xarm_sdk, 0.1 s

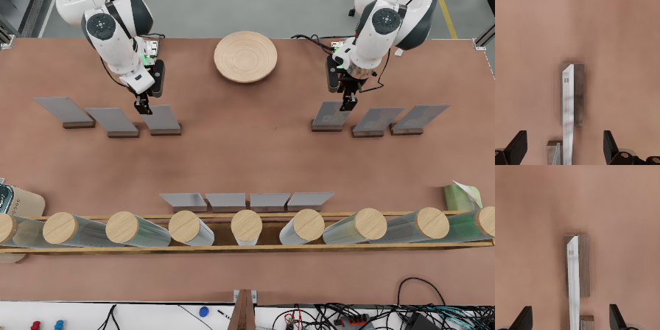R 322 -341 203, 0 0 -100, 100 2 0, 75. L 301 361 200, -1 0 -100, -100 -1 1, 76. Camera 874 19 1046, -35 0 -94, -1 100 0
right.set_servo_cartesian([321.9, -341.0, 203.2, -179.8, -0.2, 91.2])
right.set_gripper_position(711)
left.set_servo_cartesian([301.1, 361.1, 200.2, 179.3, 0.2, -89.5])
left.set_gripper_position(721)

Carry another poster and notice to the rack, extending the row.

right.set_servo_cartesian([324.8, -339.9, 176.2, -179.9, 0.0, 91.2])
right.set_gripper_position(714)
left.set_servo_cartesian([299.7, 364.1, 175.8, 180.1, 0.3, -89.7])
left.set_gripper_position(717)
